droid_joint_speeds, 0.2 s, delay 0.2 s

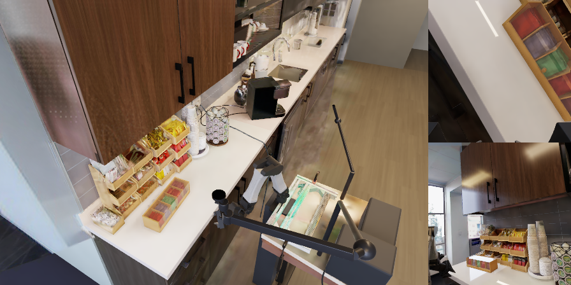R joints 66 113 45 30 34 -23, 266 324 68, 78 36 -52, 63 -47 62, 38. Camera -288 1159 1369, 45 -67 -60, -83 -56 0

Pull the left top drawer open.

[0.12, 0.54, 0.36, 0.21, -0.05, -0.37, 0.49]
